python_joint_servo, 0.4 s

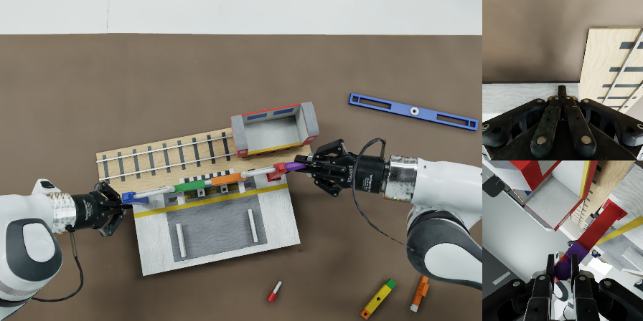R joints 110 -75 -95 -135 -23 165 72, 556 -122 166, 20 91 -35, -74 -9 -67, 19. L joints -35 -3 25 -145 -49 142 -68, 466 283 39, 10 -49 -86, 98 19 1, 0. Camera 454 15 873, 15 -1 -99, 0 -100 1
right.servo_j([1.913, -1.315, -1.654, -2.365, -0.401, 2.882, 1.253])
right.gripper.move(0.019)
left.servo_j([-0.603, -0.060, 0.432, -2.530, -0.860, 2.471, -1.182])
left.gripper.move(0.000)

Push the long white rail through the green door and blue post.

right.servo_j([1.890, -1.315, -1.650, -2.376, -0.402, 2.873, 1.250])
right.gripper.move(0.000)
left.servo_j([-0.623, -0.033, 0.415, -2.506, -0.875, 2.477, -1.202])
